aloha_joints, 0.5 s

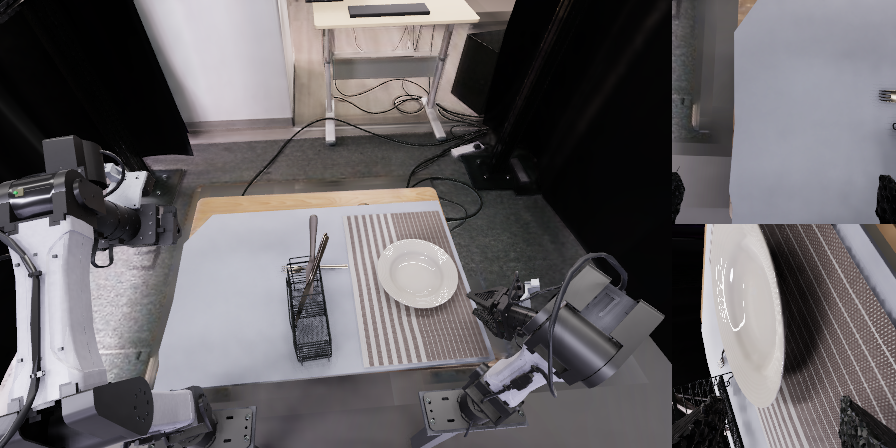R joints -58 88 34 -51 -58 -19, 207 -340 72, 65 56 -52, -38 -35 -86, 56. L joints 13 78 99 -83 7 10, 281 326 321, 48 -1 -88, 1 -100 2, 94. Camera -125 11 815, 63 -4 -78, -8 -100 -1
[0.228, 1.359, 1.733, -1.451, 0.125, 0.179, 1.00, -1.012, 1.539, 0.594, -0.890, -1.009, -0.335, 0.60]

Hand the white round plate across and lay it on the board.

[0.228, 1.359, 1.733, -1.451, 0.125, 0.179, 1.00, -1.037, 1.589, 0.580, -0.908, -1.072, -0.386, 0.57]
